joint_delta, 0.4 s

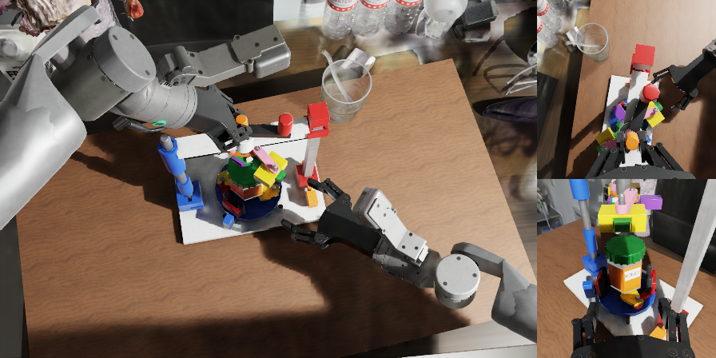R joints 9 59 -56 -107 43 -11 -3, 403 -89 167, 69 68 -25, 70 -71 0, 71. L joints -118 24 119 -82 -84 40 -40, 477 -16 351, 9 -49 -87, -98 -17 0, 16. Camera 169 19 1042, 31 -7 -95, -23 -97 0

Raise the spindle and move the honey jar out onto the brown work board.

R509423491521476537427501 L500500500500500500500488
